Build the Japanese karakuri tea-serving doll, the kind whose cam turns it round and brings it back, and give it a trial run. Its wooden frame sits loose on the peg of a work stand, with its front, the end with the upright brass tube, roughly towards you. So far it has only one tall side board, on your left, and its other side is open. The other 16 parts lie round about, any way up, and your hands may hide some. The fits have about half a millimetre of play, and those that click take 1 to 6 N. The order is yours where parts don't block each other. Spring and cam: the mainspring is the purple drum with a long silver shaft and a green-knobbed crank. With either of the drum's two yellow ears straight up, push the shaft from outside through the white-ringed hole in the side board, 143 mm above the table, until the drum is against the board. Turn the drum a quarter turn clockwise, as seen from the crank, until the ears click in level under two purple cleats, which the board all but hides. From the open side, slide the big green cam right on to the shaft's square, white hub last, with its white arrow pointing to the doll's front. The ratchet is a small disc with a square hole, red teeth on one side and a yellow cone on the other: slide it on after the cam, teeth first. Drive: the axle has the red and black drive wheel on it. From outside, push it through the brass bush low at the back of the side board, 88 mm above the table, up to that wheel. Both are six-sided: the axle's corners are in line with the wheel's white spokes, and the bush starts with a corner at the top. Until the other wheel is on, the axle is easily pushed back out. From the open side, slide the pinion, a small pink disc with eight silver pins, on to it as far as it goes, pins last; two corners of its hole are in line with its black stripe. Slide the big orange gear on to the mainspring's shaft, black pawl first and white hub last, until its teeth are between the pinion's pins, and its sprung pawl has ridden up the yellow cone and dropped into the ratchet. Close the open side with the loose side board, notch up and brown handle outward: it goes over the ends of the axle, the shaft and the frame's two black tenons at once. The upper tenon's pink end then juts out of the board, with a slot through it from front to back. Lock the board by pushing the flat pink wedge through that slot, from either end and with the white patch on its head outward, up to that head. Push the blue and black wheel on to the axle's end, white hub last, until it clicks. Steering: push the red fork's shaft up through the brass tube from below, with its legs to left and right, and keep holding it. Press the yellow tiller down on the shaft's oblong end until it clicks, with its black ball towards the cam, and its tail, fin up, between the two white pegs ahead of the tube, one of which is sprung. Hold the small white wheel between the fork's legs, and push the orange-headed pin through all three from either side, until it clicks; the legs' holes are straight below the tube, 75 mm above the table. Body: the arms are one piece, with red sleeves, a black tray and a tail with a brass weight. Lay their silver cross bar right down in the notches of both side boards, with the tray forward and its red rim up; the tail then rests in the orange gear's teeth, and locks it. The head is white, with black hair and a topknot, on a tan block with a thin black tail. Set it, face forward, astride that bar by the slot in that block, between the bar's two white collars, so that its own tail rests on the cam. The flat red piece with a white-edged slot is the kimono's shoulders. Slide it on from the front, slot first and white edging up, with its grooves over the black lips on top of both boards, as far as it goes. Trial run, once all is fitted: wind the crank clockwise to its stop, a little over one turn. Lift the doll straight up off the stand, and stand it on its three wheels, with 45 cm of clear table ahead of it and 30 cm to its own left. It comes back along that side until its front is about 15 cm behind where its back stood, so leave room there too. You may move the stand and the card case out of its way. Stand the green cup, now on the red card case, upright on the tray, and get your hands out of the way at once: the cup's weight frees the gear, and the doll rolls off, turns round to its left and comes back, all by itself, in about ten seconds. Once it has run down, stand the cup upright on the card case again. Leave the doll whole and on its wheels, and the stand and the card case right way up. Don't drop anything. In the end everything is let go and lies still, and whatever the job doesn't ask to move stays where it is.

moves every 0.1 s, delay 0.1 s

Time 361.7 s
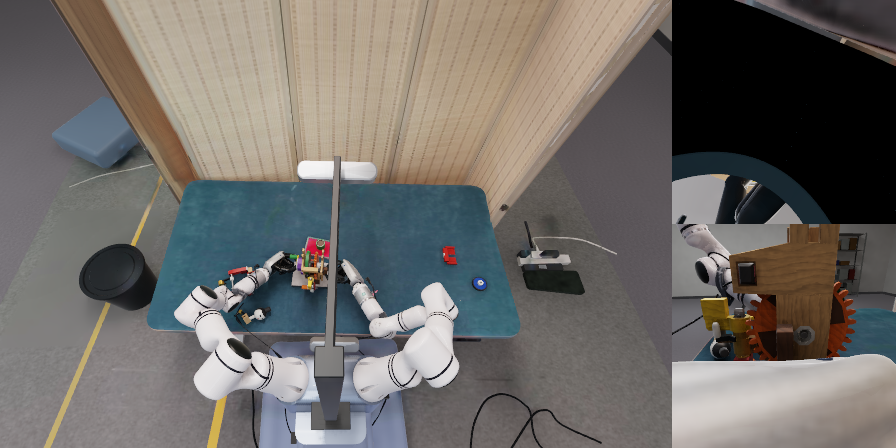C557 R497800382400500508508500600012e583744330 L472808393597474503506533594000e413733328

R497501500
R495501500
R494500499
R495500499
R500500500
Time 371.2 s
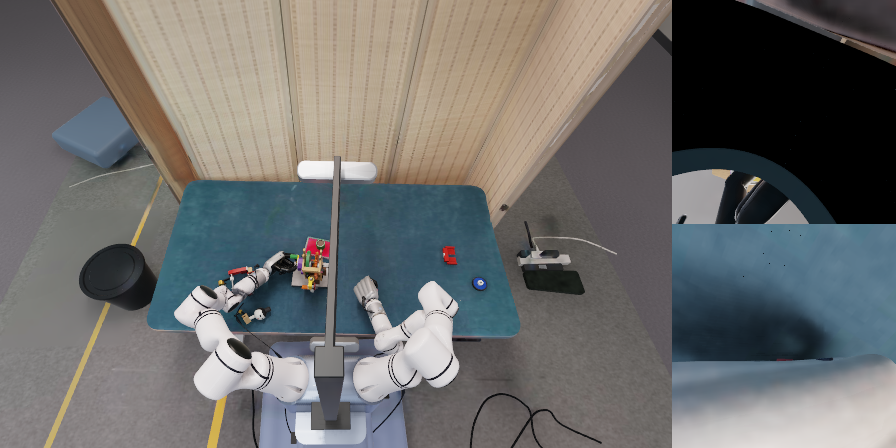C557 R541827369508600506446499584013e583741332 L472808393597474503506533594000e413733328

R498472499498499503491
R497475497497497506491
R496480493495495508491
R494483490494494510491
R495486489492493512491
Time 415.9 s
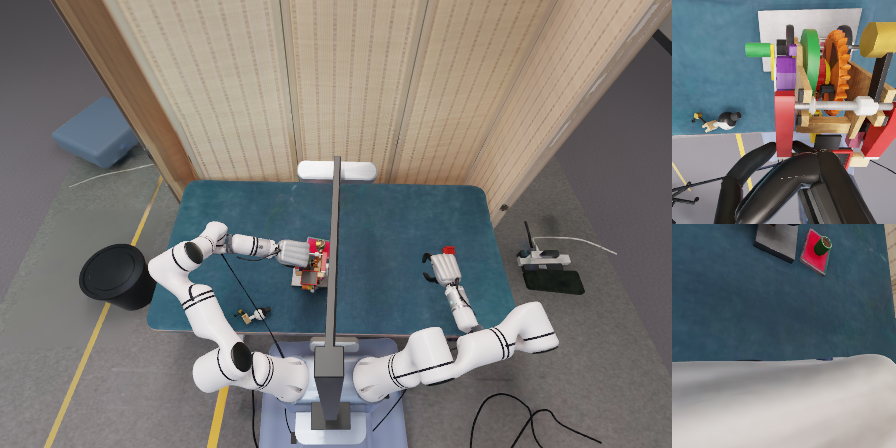C557 R584776376437571533493453588032e622704301 L474774376499597474600499493015e417683335

L501506501
L501505500
L500505500
L500505501
L500504501
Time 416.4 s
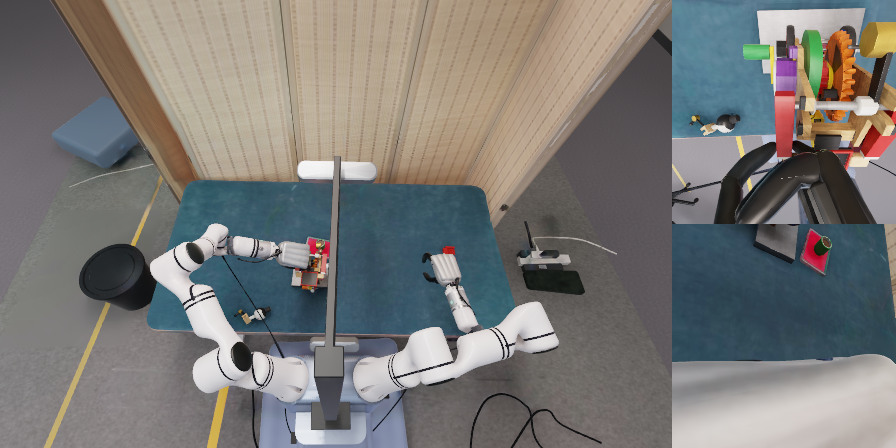C557 R584776376437571533493453588032e622704301 L474777377499597474600499493015e417685336

L500503500
L500503499
L499503499
L499503499
L499503498
L500500500
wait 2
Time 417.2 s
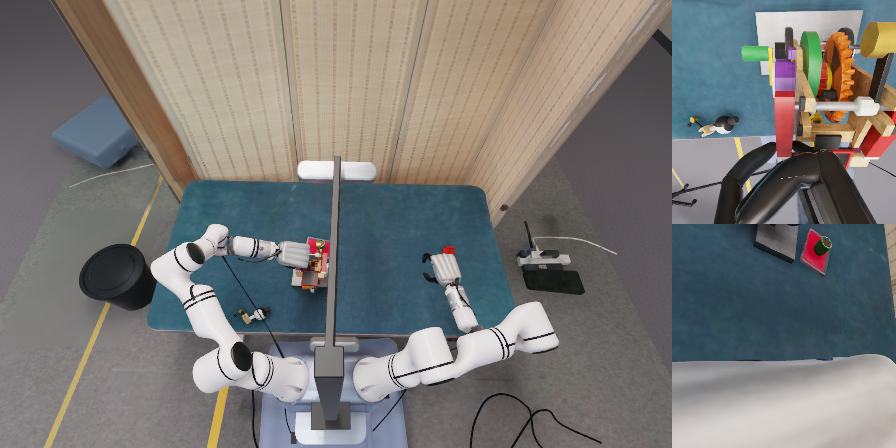C557 R584776376437571533493453588032e622704301 L474777377500597474600498494015e417685336

hold
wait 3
L500500499500500500516
L499499499500500500516
L499498499500500499512
L500497499
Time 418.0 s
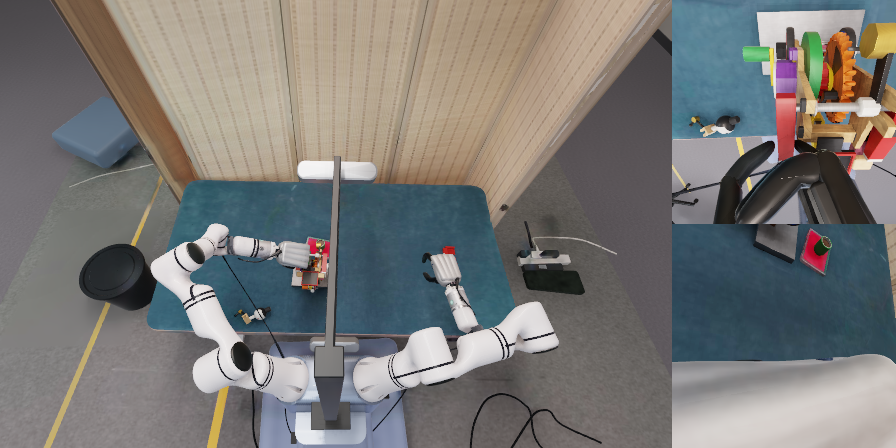C557 R584776376437571533493453588032e622704301 L474777377499597474600499493020e417685336

L501498500500500499509
L501498500501500500509
L501498500500500500506
L502498500
L501499501
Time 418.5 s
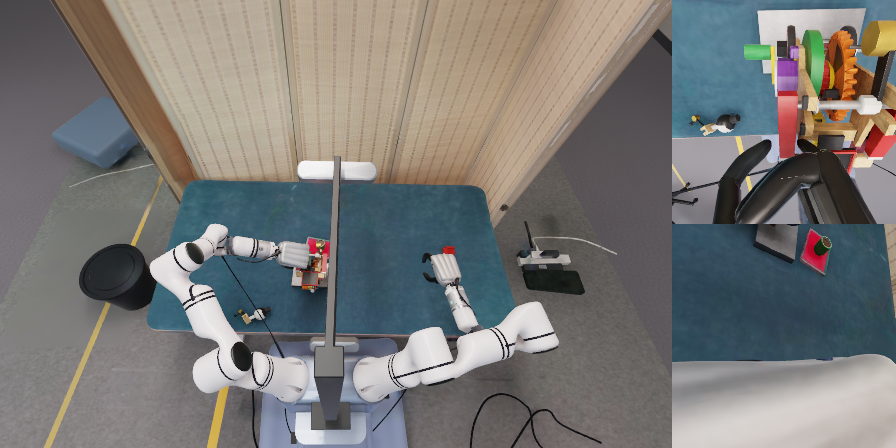C557 R584776376437571533493453588032e622704301 L474777377499597474600499493026e417684336

hold
L501493502
L501487503
L498482504500499500500
L496481504500498500500
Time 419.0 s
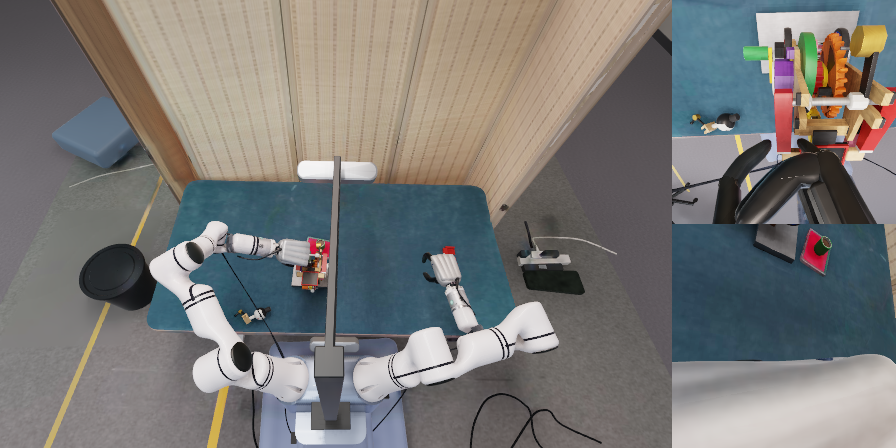C557 R584776376437571533493453588032e622704301 L474773377500597474600498494026e417682335

L493482500499494500530
L490483497497491499530
L483489493496487499515
L479495490495484500505
L477499486493482500500
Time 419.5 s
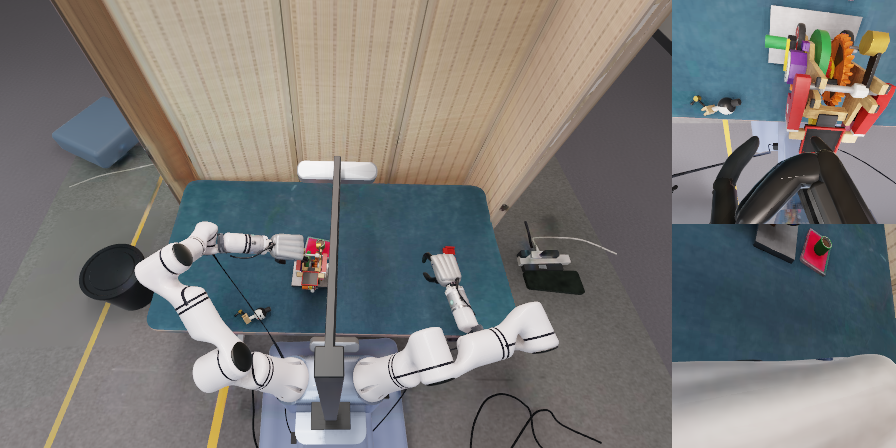C557 R584776376437571533493453588032e622704301 L468766375506595469599497512052e413674328

L477500486494481499500
L476505485494481500500
L476508484494481501500
L476514484495481503500
L476519484494480504500
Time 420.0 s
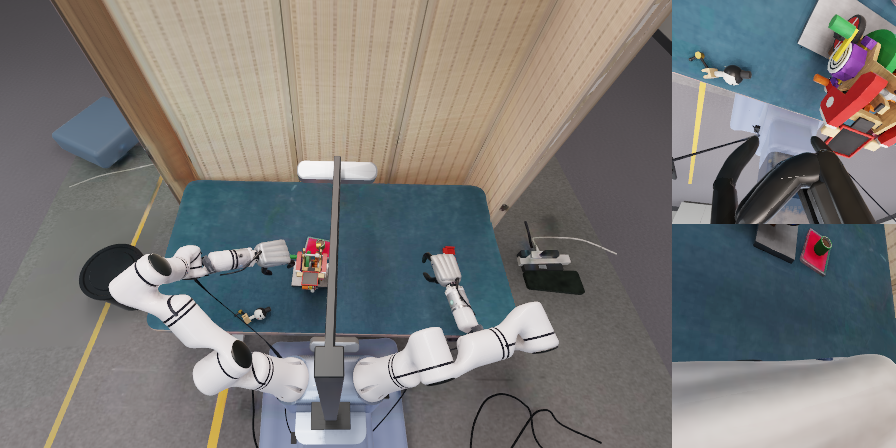C557 R584776376437571533493453588032e622704301 L457769368516592465590501544053e407669318

L477521483494480504500
L477523483495481504500
L487515488495488502500
L489516488495488502500
L484521487496484503500
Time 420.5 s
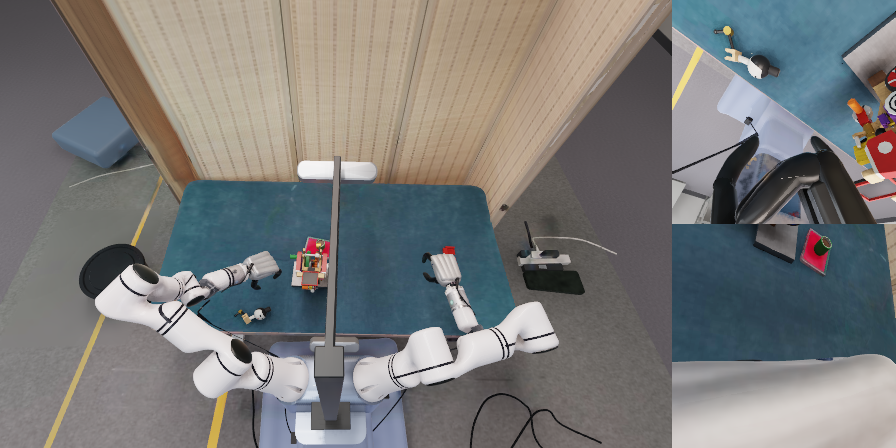C557 R584776376437571533493453588032e622704301 L447778363519592465574510566053e402670314

L489517485494487501500
L492518489495488500500
L487526491496485502500
L492521490495488501500
L496521492496488500500
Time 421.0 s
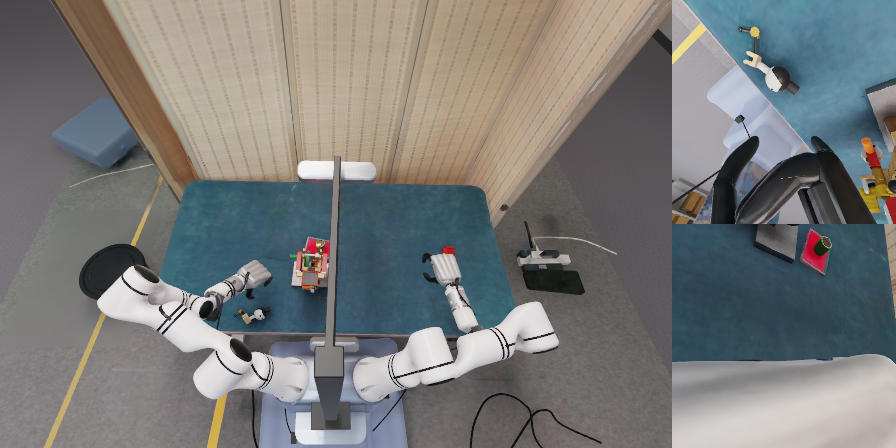C557 R584776376437571533493453588032e622704301 L440788358523590464557518580053e400675316

L493528495497485502500
L495525492495488501500
L499523494496490500500
L495525496497488501500
L495525494496488501500
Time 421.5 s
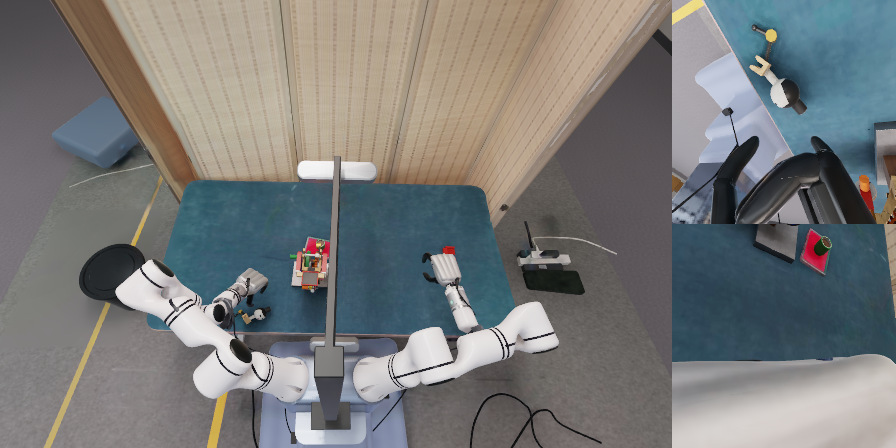C557 R584776376437571533493453588032e622704301 L436801356529589464535525590053e402686325

L499514497498494501500
L499512498499495501500
L497513499498494501500
L497513498498495500500
L498510499499496500500e500510502
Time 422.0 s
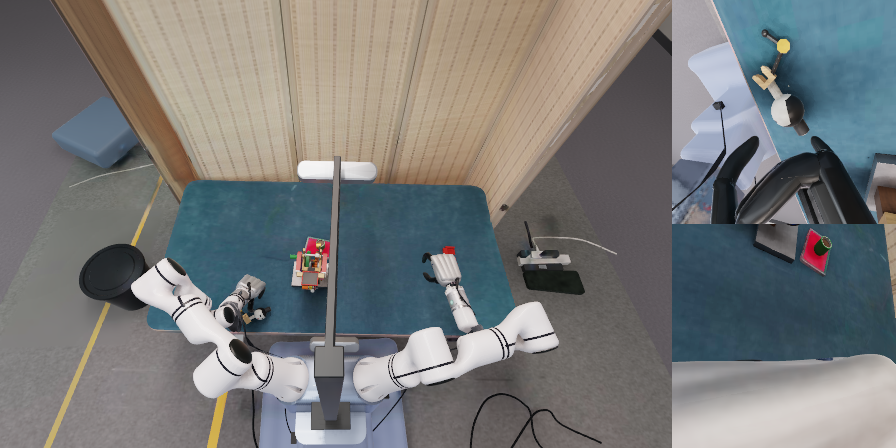C557 R584776376437571533493453588032e622704301 L434808355532588465525528593053e404694330

L497508498499496501500
L498507499499496500500
L499507500499496500500
L499507500499496500500
L499506500
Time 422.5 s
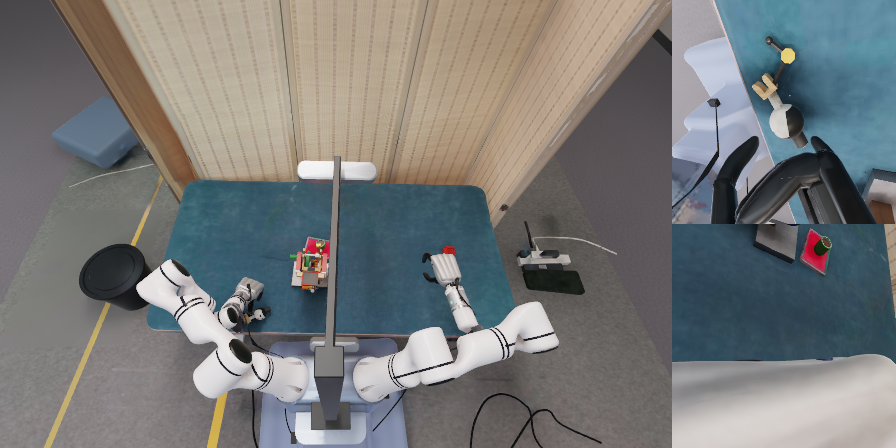C557 R584776376437571533493453588032e622704301 L433812354533588465518531594053e405698331

L500503500
hold
hold
hold
L503508497
L506514494
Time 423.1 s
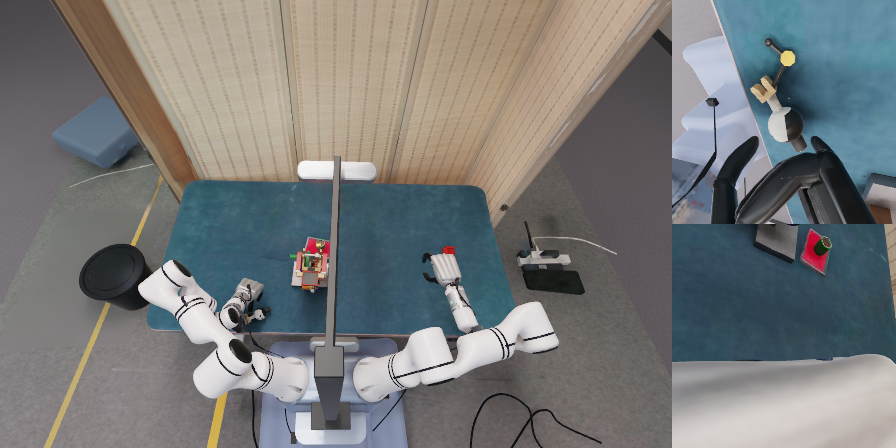C557 R584776376437571533493453588032e622704301 L433813354533588466517530594053e405700331

L506513494
L505510495
L503509496499500501500
L503508496
L502507497
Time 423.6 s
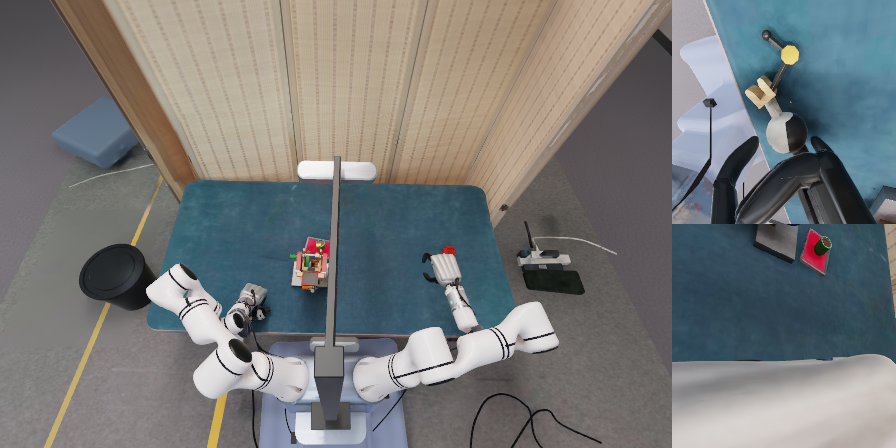C557 R584776376437571533493453588032e622704301 L436819351533587465517531593053e406707332

L501504498
L501505498
L501506498
L501505498
L500503498
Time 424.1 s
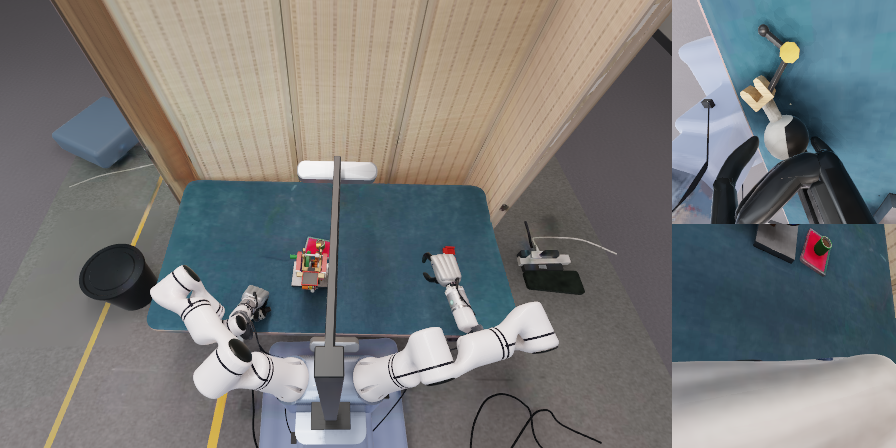C557 R584776376437571533493453588032e622704301 L437821351533587465517531593053e407710332

L499501499500501500491
L499500500500501500491
hold
hold
hold
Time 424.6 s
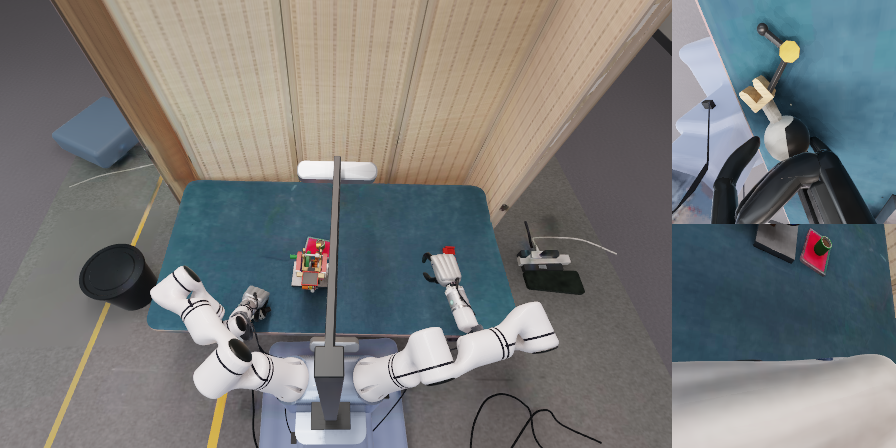C557 R584776376437571533493453588032e622704301 L437822350533587464518531593050e407710332

hold
L500501499500500500460
L500502499500500500460
L501501499500500500461
L501501499500500500461
L501501499500500500461
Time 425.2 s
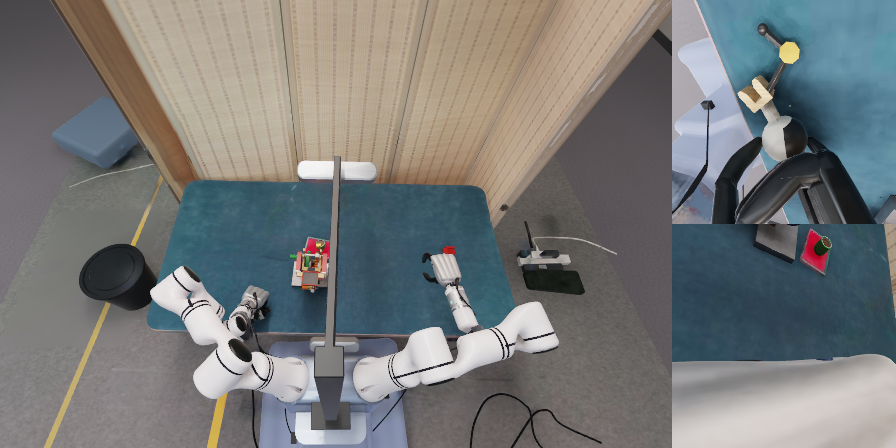C557 R584776376437571533493453588032e622704301 L437822351533588465518531594044e407711332

hold
L500501498
L500501498
L500501498
L500501498
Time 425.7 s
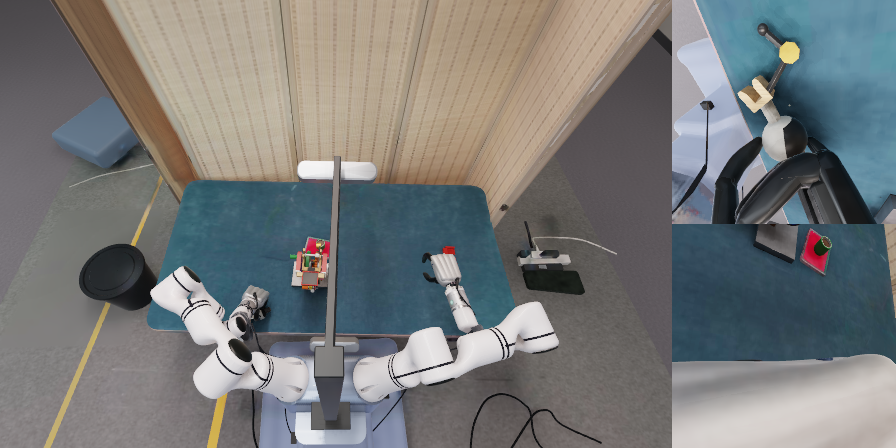C557 R584776376437571533493453588032e622704301 L437822351533588465518530594044e406710332

L500501498
hold
L501488499
L501476500
L504467508502500497490
L505464512504499495490
L508462518506499492490
L511460523507499490490
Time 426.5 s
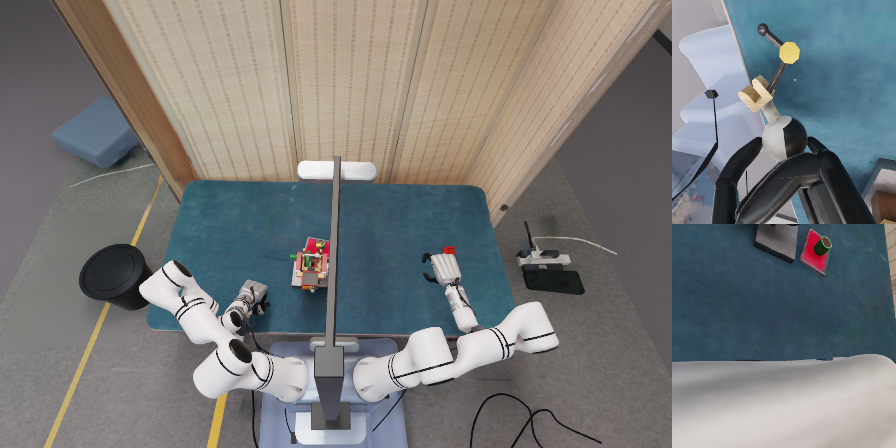C557 R584776376437571533493453588032e622704301 L439809353538586467518528594044e404699330

L512458528508498488490
L513457530509498487490
L513457531510498487490
L514458530510498487490
L513458530510498487490
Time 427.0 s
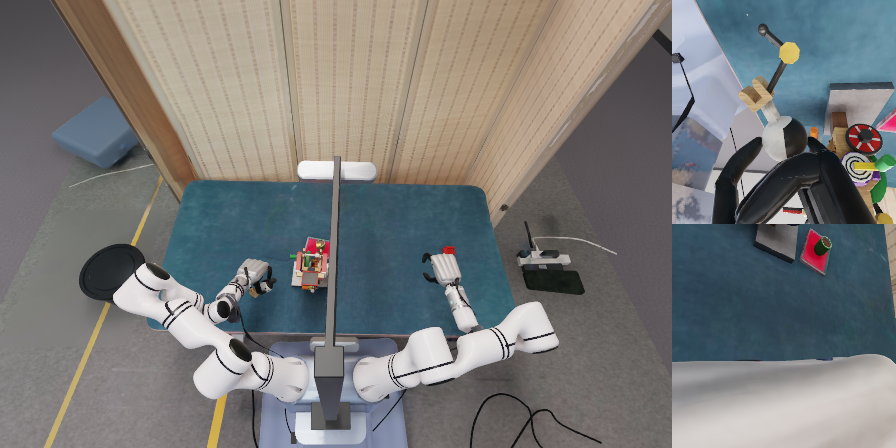C557 R584776376437571533493453588032e622704301 L446788367560578482518509598044e399685321

L513458531509498487490
L513459529509498487490
L515461528510499487490
L516466523509500486490
L518470519509501486490
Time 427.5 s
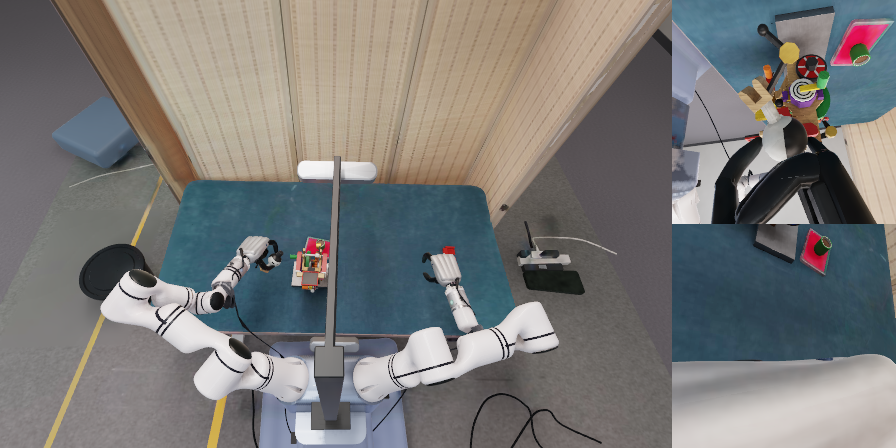C557 R584776376437571533493453588032e622704301 L455767381579561495514489598044e397681315

L521477513509502485490
L524480509509503484490
L525483506508504484490
L526484506508504484490
L526485505508504484490
